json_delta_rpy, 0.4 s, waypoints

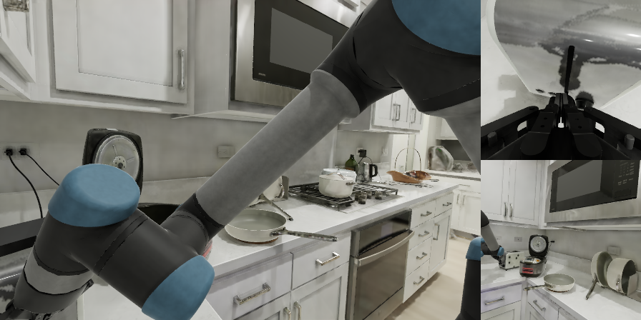R 421 622 105, 55 28 -79, 45 -89 0, 1. Camera -21 568 393, 80 -59 -9, -59 -81 3

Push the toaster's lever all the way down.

{"arm": {"position": {"x": -10.7, "y": -4.7, "z": 40.4}, "rotation": {"roll": -0.1, "pitch": 0.0, "yaw": -0.2}, "grip": 0.00}}
